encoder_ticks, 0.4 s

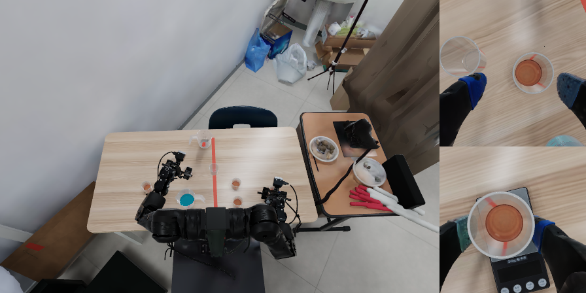R joints -18 28 4 85 34 -8 -33, 248 -308 61, 56 -15 -81, -25 -97 0, 49. L joints -23 -33 31 73 -36 -9 44, 376 166 104, 53 -24 -82, -41 -91 0, 70. Camera -171 5 1276, 50 -3 -87, -3 -100 2
1848,2370,2096,3020,2430,1956,1673,49,1788,1672,2401,2877,1635,1948,2549,70

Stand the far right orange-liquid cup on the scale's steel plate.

1846,2369,2096,3018,2429,1957,1676,72,1788,1672,2401,2877,1635,1948,2549,70
